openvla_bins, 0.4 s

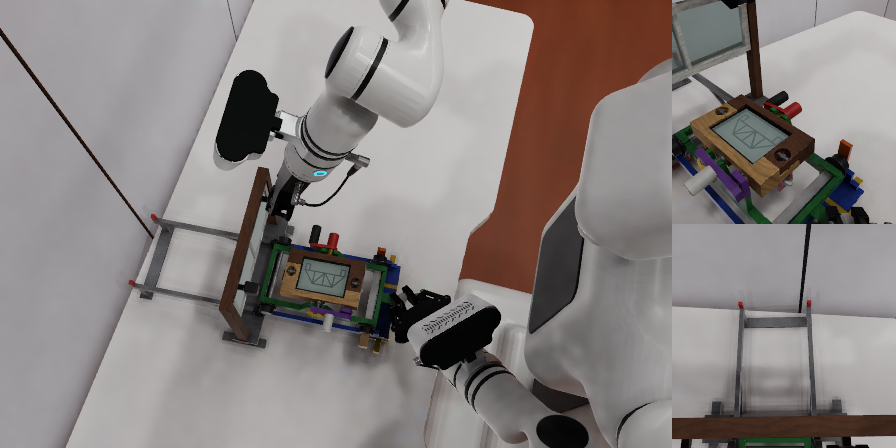R -76 -32 830, -34 28 90, 20 -91 36, 14. L 93 103 902, -38 -38 84, 87 -46 18, 13. Camera 949, 0 -37 -93

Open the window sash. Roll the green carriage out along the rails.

128 128 128 128 128 128 28 119 127 129 128 128 128 27
